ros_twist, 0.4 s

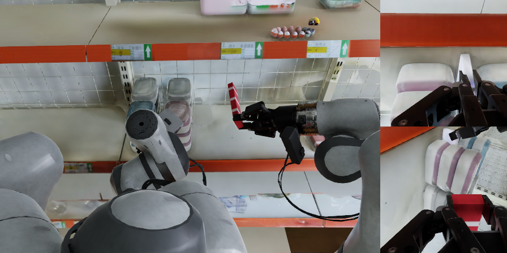R 398 -117 152, 35 86 -37, -12 44 89, 39. L 400 128 36, 58 3 -82, -5 100 0, 9. Camera -242 -8 706, 74 4 -67, 4 -100 -2

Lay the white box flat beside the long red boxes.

right_twist: {linear: {x: 0.011, y: -0.095, z: -0.042}, angular: {x: -0.43, y: -0.02, z: -0.05}}
right_gripper: {position: 0.000}
left_twist: {linear: {x: 0.000, y: 0.000, z: 0.000}, angular: {x: 0.00, y: 0.00, z: 0.00}}
left_gripper: {position: 0.000}
